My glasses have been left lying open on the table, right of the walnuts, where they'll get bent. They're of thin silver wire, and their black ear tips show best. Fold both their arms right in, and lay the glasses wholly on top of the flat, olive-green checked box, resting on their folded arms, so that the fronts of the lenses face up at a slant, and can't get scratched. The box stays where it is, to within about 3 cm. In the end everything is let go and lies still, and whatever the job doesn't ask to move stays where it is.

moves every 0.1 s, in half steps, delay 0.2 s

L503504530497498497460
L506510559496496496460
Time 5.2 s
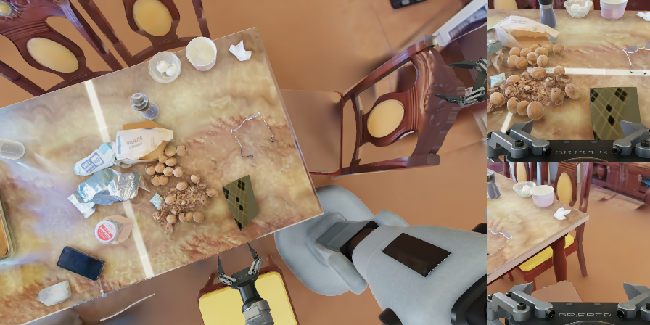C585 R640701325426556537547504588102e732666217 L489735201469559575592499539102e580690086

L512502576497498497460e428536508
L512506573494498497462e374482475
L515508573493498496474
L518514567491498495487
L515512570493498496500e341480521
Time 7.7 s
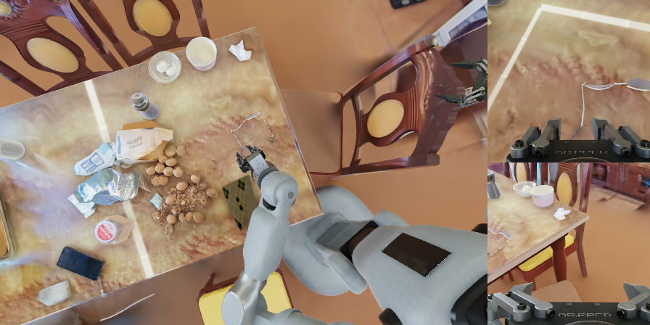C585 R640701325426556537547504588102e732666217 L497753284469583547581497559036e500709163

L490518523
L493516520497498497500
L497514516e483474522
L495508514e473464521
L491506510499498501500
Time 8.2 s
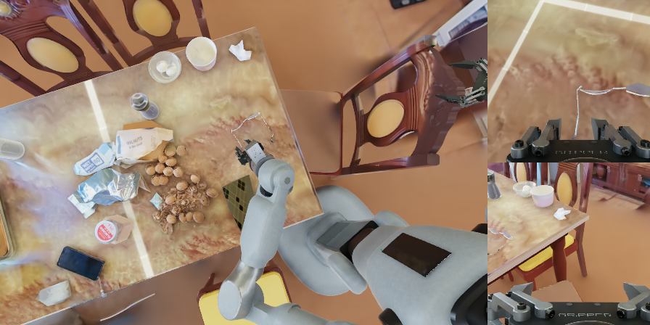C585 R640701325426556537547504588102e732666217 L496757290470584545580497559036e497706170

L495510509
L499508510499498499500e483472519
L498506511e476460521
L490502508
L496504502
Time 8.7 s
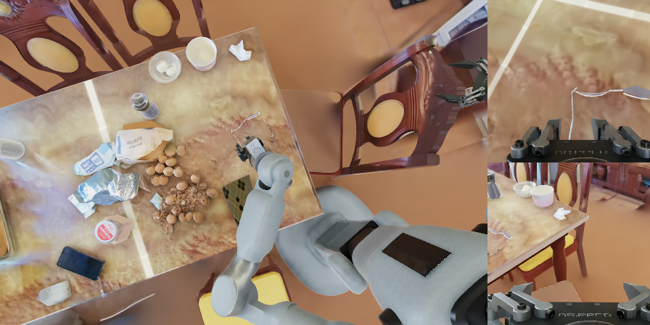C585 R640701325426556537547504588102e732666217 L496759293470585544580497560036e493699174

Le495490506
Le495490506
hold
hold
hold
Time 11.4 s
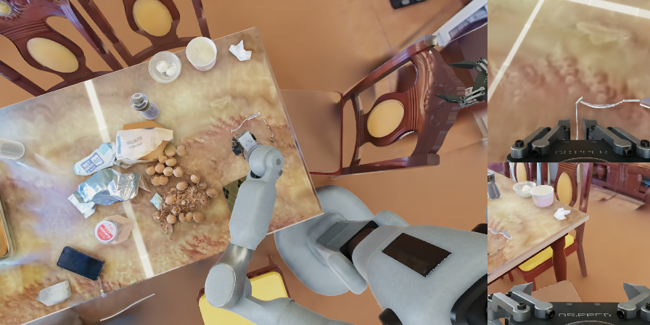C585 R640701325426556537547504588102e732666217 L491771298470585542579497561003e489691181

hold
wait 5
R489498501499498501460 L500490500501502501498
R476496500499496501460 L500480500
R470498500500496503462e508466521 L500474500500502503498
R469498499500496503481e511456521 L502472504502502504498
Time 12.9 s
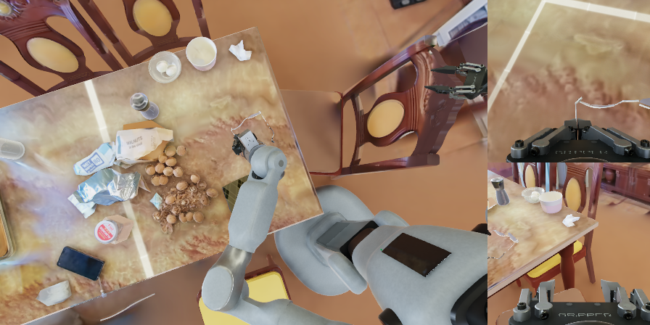C585 R630699325422554533544507590054e734660224 L490763298469584544581499559002e487688181

R472498501500496503500 L504478501503506506498
R469498499497496503500 L500476500505506507498
R469498499497496503500e501482528 L501474501505506507498
R469498499500496503500e501480525 L504478498503506506498e489478498
R472500499500494500500 L504476501503506508498e489476501
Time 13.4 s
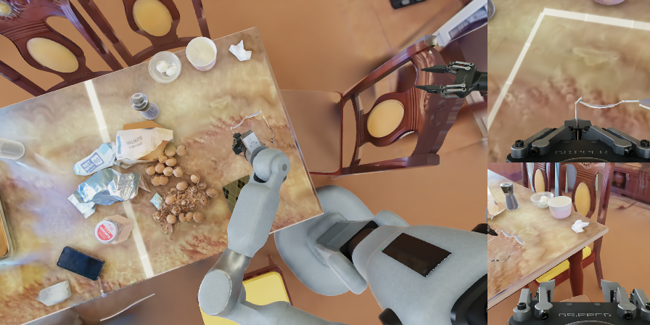C585 R623698325420552530540509591054e734656231 L490758298466581548583502556002e485685179

R470498497499494501500 L501476501503506508498
R473498500 L503480500503506506498
R473500500499496504500 L500478500503504506498
R469500496499494504500 L503478500503506506498
R472500499 L506478500503506508498
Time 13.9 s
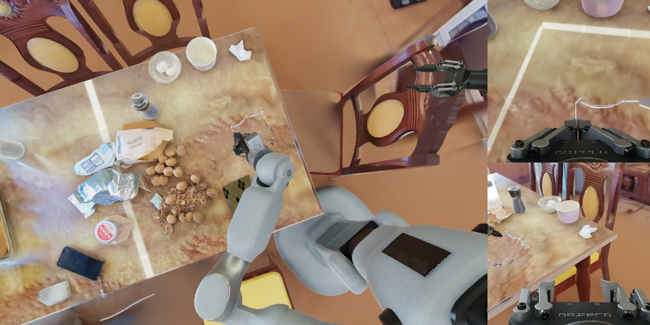C585 R615698325418551526536510593054e734654237 L490752298463577551585505553002e484681178

R470498500499496501500 L501478499503506508498
R469500496497494503500 L506478500503506506498e491478498
R470500500499496504500 L500476500503506506498e490476496
R470500500500496503500 L504476501505506507498
R472500499499496501500 L503482500503506506498
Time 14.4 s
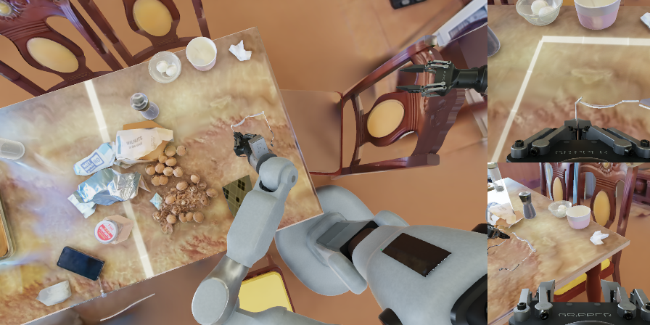C585 R609698324416549523532512594054e734655244 L491747298461574555587509549002e482679176

R472500499499496501500 L504482498503506506498
R472502499500496503500 L500478500503506508498
R472502499499494504500 L504480498502506507498
R473502497497494503500 L504480498502506507498
R472500499 L501480499503506508498
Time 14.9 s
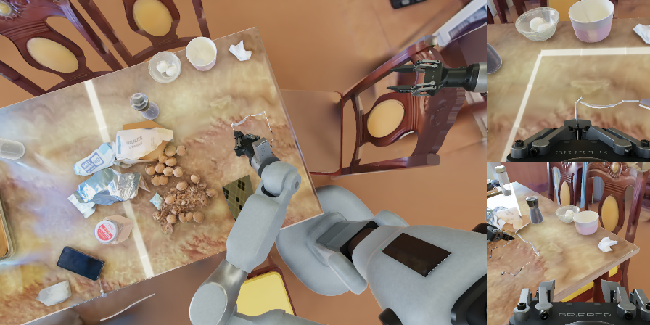C585 R602698324414548519528513595054e732654250 L491742298460570559588513545002e481676175

R469500499500496503500 L501480499505506507498
R469502496499494504500 L501480499503506506498e493478496
R474502499 L503482500503504506498e493476499
R474502499499496501500 L504482501503504506498
R471502496499494504500 L504482498502506507498
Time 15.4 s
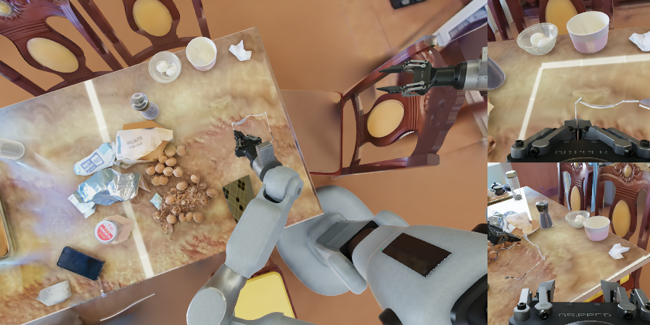C585 R594698323412545515524515596054e730654258 L491737298458566563589517542002e480673173

R470504497499494504500 L501480499503506508498
R473504497 L503482497505506507498
R473502497499496501500 L504482498503506506498
R470502494497494503500 L503480500502506507498
R470504497497494503500 L503480500503506508498
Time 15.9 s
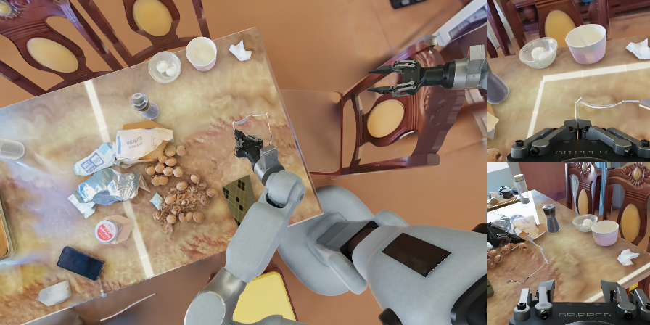C585 R587698322411543511520516597054e728653264 L491733297457561567590522538002e479671171

R474504499 L504486498503506506498
R477504498500498503500 L504486498503506506498
R474504496499496504500 L503482500503506506498e494480495
R471508496497494503500 L504482498503506506498e494480495
R471508496499494501500 L501480499503506508498
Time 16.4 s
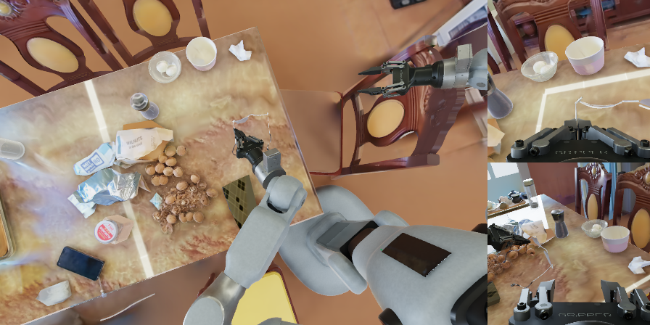C585 R580698321409540506515518597054e724652272 L492728297457556571590527534002e478669169

R473508494499496501500 L504484498503506508498
R473506494497496503500 L504484498503506506498
R473508494497494503500 L504484498503506506498
R479508497 L501486499503504506498
R480508495499496501500 L504488498502506507498
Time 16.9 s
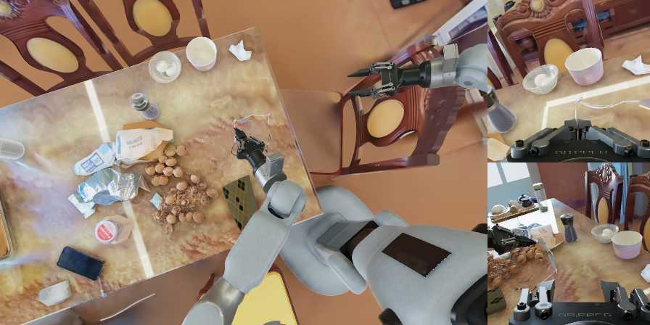C585 R572699320407538502510519598054e720651279 L492723297457551574590531531002e477666167

R476506494500496503500 L504484498502506507498
R473508494497494503500 L503484497502506507498
R471510493497494503500 L503482500503506508498
R473510494499494501500 L503484497503506508498
R474510493499494501500 L504484498503508506498e497482492
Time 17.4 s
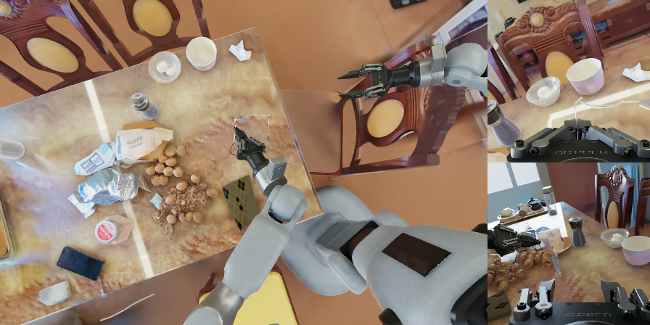C585 R567700318407535498505520598054e716650285 L492719296457547577589536528002e477665165

R473508494497496503500 L503486497503506506498e497480492
R483508495 L501488499503504506498
R483508495499496501500 L504490498503504506498
R476508494500494503500 L501484499503506506498
R473510492497494503500 L503484500502506507498
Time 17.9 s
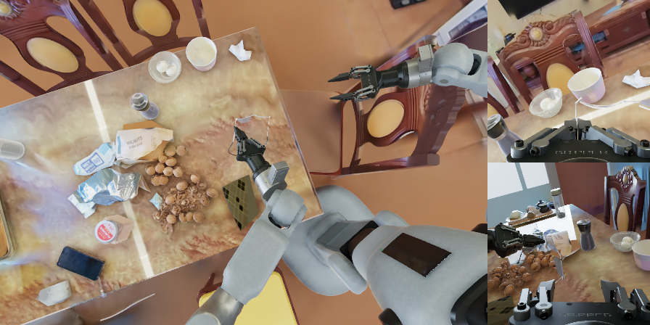C585 R560701317406533493500521598054e710649291 L493716296458541581588541524002e476662163

R474510490497494503500 L501484499503506508498
R474512490497494503500 L504486498503506508498
R473512492497494503500 L503486497505506507498
R477510493499494501500 L504484498505506507498
R477510493499494501500e470488524 L500486497502506507498
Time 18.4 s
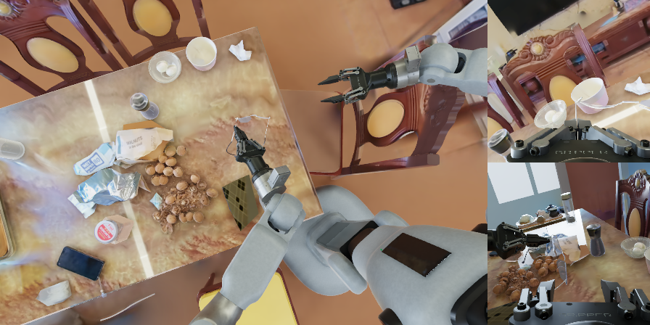C585 R553702315405530488494523597054e704649297 L493711296460536584586546521002e476660160

R474510490499494504500e467488524 L503484500503508508498
R474510490499494504500 L501484499503506508498
R474510490497494503500 L504488496502506507498
R474510490497494503500 L504484498503508508498
R474510490497492503500 L501486499505506507498
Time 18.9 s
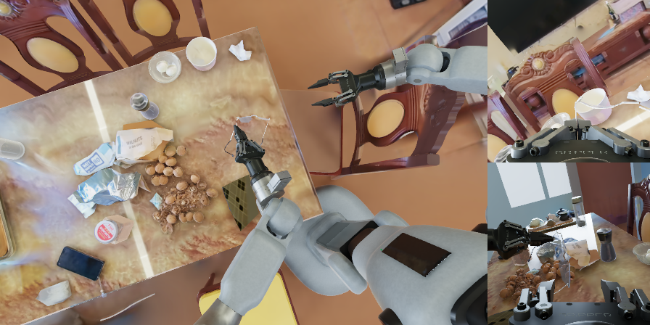C585 R547704313405526483489523597054e697648303 L494708295462531587584551518002e476659157

R481508494 L501490499503504506498
R481508494500496503500 L504490498503506506498
R477506490499494504500e464492519 L504486498503508508498
R474508487499492504500e459490522 L501486499505506510498
R474510490500492503500 L501486499505506510498
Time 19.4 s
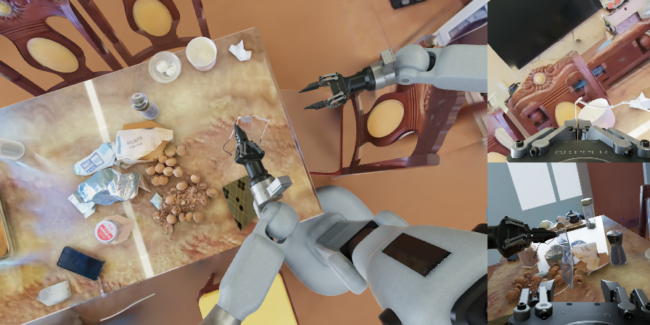C585 R541705310405522477482525595054e689648307 L494704295466525590581557515002e476657154

R475510491497492503500 L503488497503508508498
R477510490497494503500 L503486497505506507498
R475506491499494504500 L501486499503506508498
R475504489497492506500 L503488497503508508498
R474506490497492506500e453494517 L500486497505508510498
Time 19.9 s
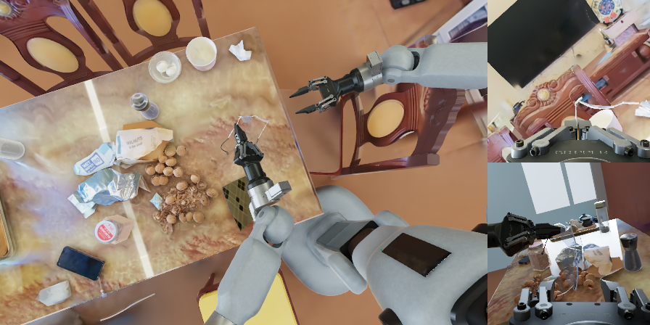C585 R535707307407519470475525593054e679648312 L495701295469519593576563513002e476656151

R474508490499492504500e450490517 L500488497505508510498
R477510490500492503500 L499488499505508510498
R484506494500494503500 L499492499502504507498
R485506492499494504500 L499492499502504507498
R483502492499494504500 L500490500503506508498
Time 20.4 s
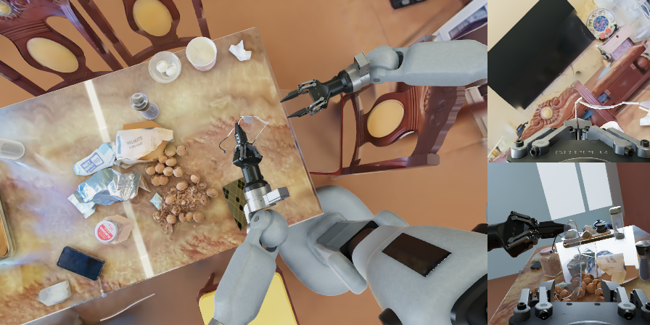C585 R529708304408515463468525591054e670648315 L495697294474513596572569510002e477655147

R483504492497494503500e462494509 L499492499505506507498
R484500494499494504500e464490508 L499492499505506507498
R488506492500494503500 L499494499502504507498
R488504495500496503500 L499494499502504507498
R490506493499496501500 L500494500503504506498
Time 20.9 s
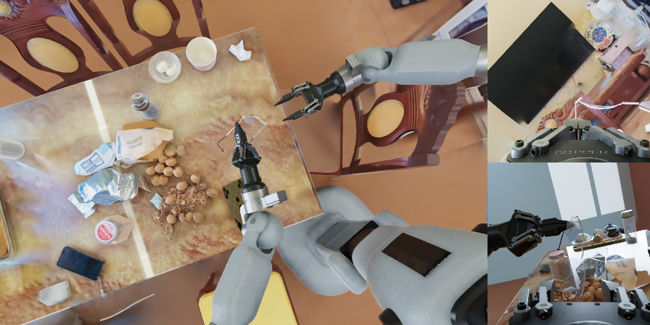C585 R525708302410510458462525589054e662648317 L496695294479508597567573509002e477654145

R488500495499496501500e472494504 L496496499502504504498
R490500496500496503500e470492503 L499496499502504504498
R491504495500494503500 L499494499503504506498
R493504496499494501500 L500496500503504506498
R493504496499496501500 L496496499500504506498
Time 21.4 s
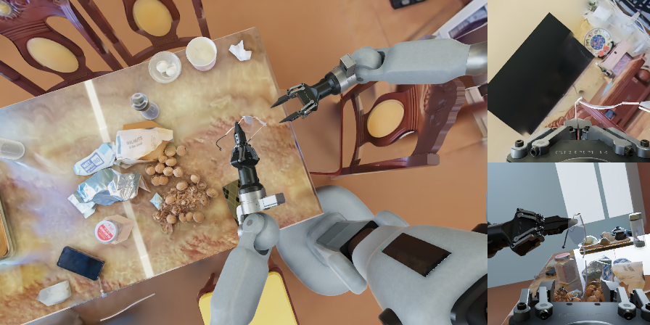C585 R523709300411508455458525587054e657648317 L496693294482505598565576508002e477654144

R490500496499496504500 L499494499500504506498e502506489
R491500495499494504500e473500503 L499492499503504506498e502508491
R490500496e472496501 L499498499503504506498
R491504495500496503500 L497498497503502506498
R491502495499494504500 L499500499502504504498
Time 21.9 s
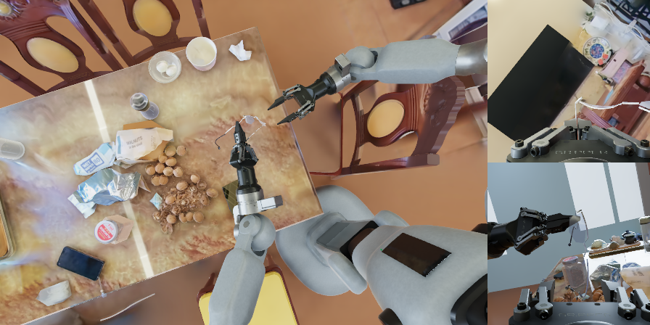C585 R521709299413505451453525585054e652650318 L496692294486501599561579508002e478654142

R493504496 L500500500
R494500500 L496502499
hold
hold
hold
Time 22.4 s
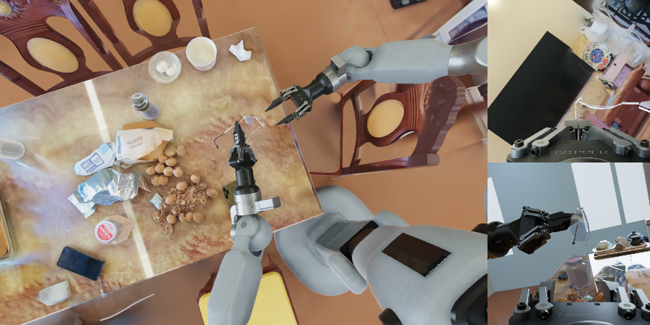C585 R520709298414504448451525583054e649651318 L496691293488500599559580507002e478654141

R493500496
R485500492499500504500
R484500491
R485504492
R486500495499500501500
R488500495
R490502493499500501500e482496500
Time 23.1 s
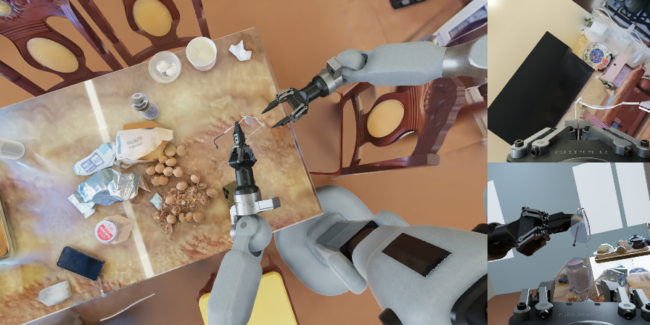C585 R516709296414501448450524583054e646652318 L496691293488500599559580507002e478654141

R491500495e482494500
R493504493501498501500
R493502496
R496502499
R494500497499500501494
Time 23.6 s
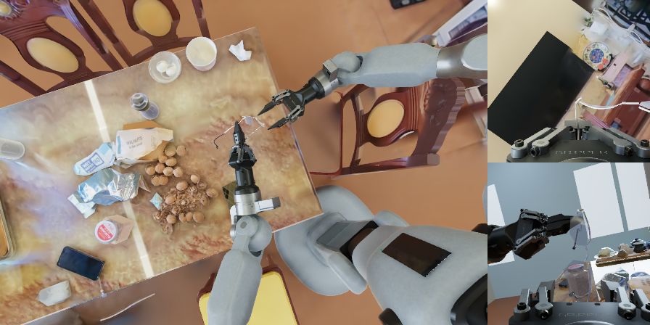C585 R514710295415500448449524583054e643652318 L496691293488500599559580507002e478654141

R493500496499502501494
R493502493500500500495
R493500493e487492499
R491500495
R493502493
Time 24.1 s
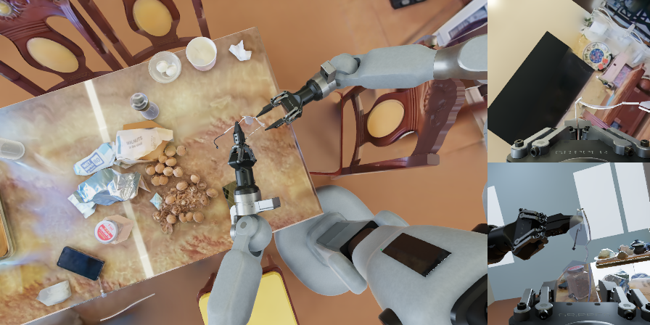C585 R512709294414499448450524583048e641653318 L496691293488500599559580507002e478654141

R493502496
R496500499
R499500501500500500460
R499500501500500500460
R500502500500500500465
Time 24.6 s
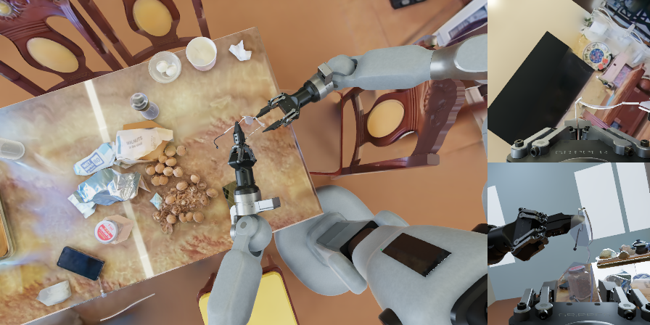C585 R511709293415499448449524583042e639652318 L496691293488500599559580507002e478654141

R500502500500500500467
R500502500500500500467
R500500500500500500467
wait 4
L500500500500500503516
L500500500500500503516
L500500500500500500513
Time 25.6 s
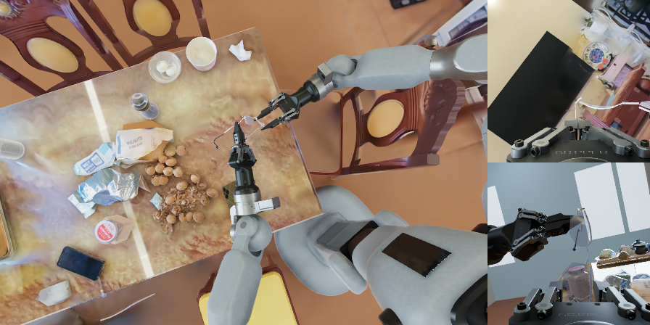C585 R511709293415499448449524583034e639652318 L496691293488500599558581507005e478654141

hold
hold
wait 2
L503500476
L507502450
L483494450500500500482
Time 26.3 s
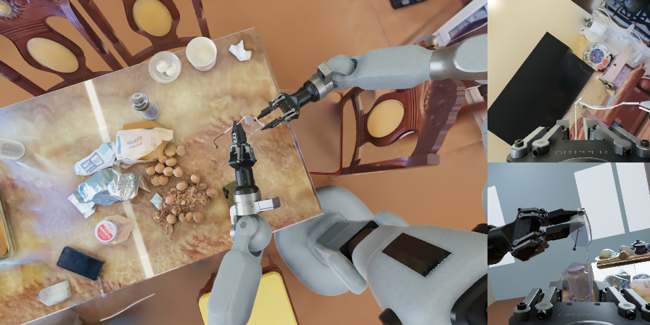C585 R511709293415499448449524583034e639652318 L496691292488500599558581507017e478653139

L461486462499500499482
L449490500500500500490
L456500533
L480528528e490522532
L501548511e494530524
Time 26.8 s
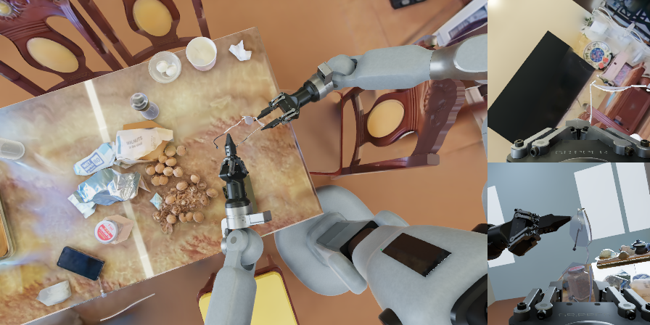C585 R511709293415499448449524583034e639652318 L488690288488500599559581507000e480653132

L523566504
L534556510
L546552515
L552546520
L557528527
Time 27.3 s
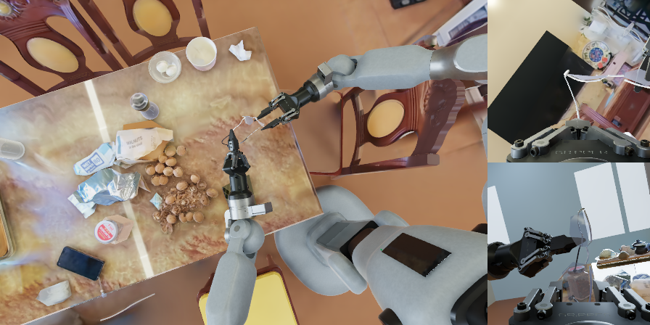C585 R511709293415499448449524583034e639652318 L493701290488499599558581508000e478658140

L558518531e499540543
L544506523e503534527
L529500515
L508508488
L497518465
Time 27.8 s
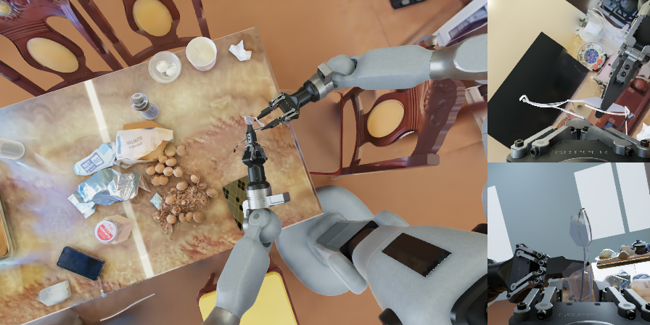C585 R511709293415499448449524583034e639652318 L505706297488500599558581507000e478665150

L499538453
L508544459
L512552460
L508550459
L517558481e509536502
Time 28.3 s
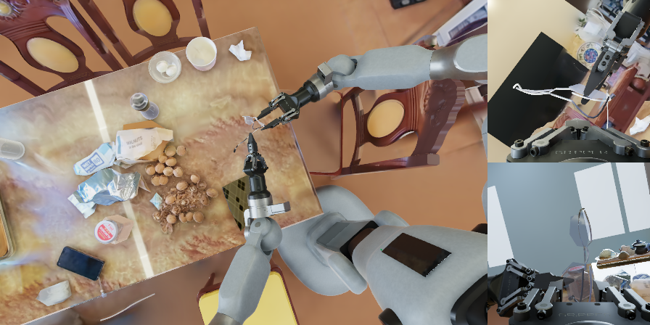C585 R511709293415499448449524583034e639652318 L506712289488499599558581507000e479667146

L530564506e508552526
L522542512
L488526522
L469520537
L465496527
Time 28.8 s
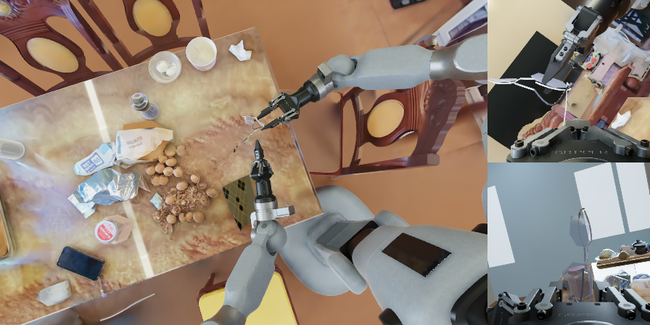C585 R511709293415499448449524583034e639652318 L511724287489500599559581507000e480674148

L459468509
L468448503
L480444504e500484470
L493440510e500490476
L499442513
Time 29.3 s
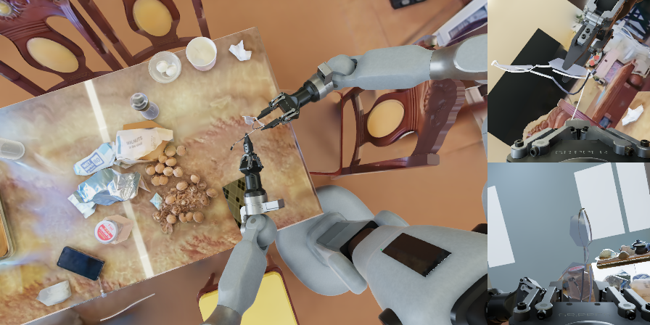C585 R511709293415499448449524583034e639652318 L502719291488500599558581507000e479671148

L512444519
L517446523
L519462520
L519476515
L510490507
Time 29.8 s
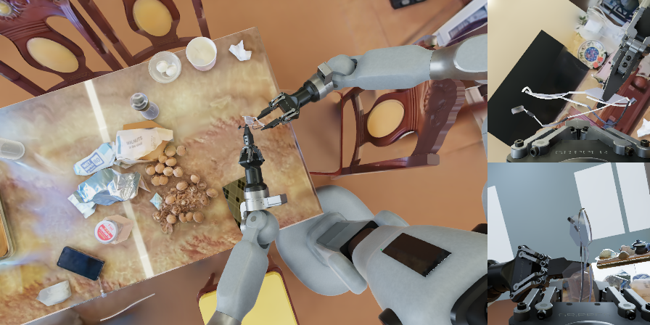C585 R511709293415499448449524583034e639652318 L504705296488500599558581507000e479668146

L506496503
hold
hold
R500502497506498500490 L499500489
R500504494510496498490 L499500477
R498502493513494498490 L499502472
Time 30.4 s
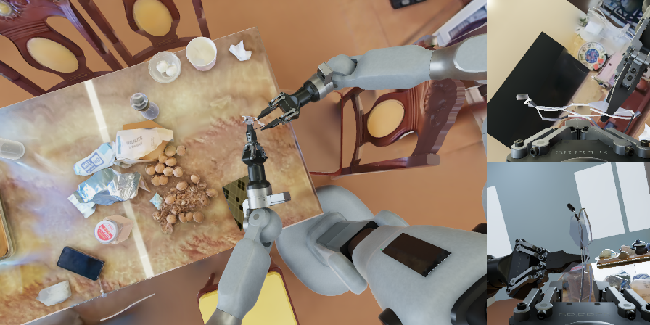C585 R511710293415499448449524583034e639652318 L505704297488500599558581507000e479668147

R497502494514494499490 L500506470
R496502496514494499490 L498506469
R497500497510496498490 L499506475
R496500496508496500490 L497506476
R498506490510494498490 L494506473
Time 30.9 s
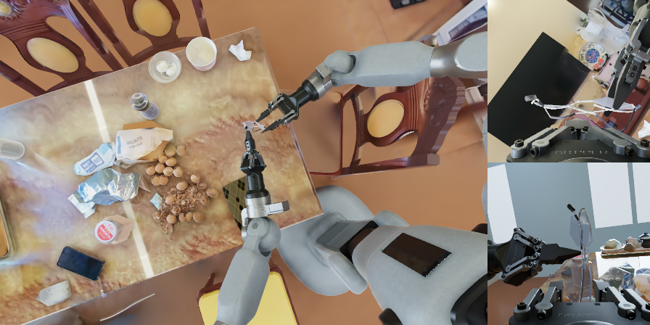C585 R511711291418506444445516582034e637648317 L504704290488500599558581507000e480666141

R497506489510494498490 L491506471
R495504490510496501490 L491504471
R494506489510496501490 L491504471
R495506488510496498490 L490506472
R495504488510496498490e503500500 L490506472
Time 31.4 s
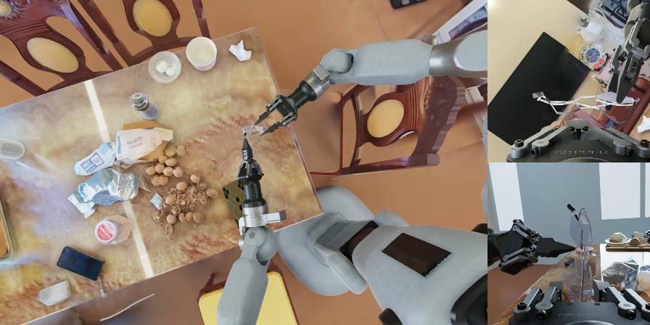C585 R510713288420512441442509581034e635646317 L501705284488500599558581507000e481664134

R497502489507496498490e507506501 L493506478
R494500489504496501490 L493504478500500500520
R494504486507496501490 L489502477500500500520
R493506483508496500490 L483502474499500499516
R495506482510496498490 L486502474499500499505e513494468
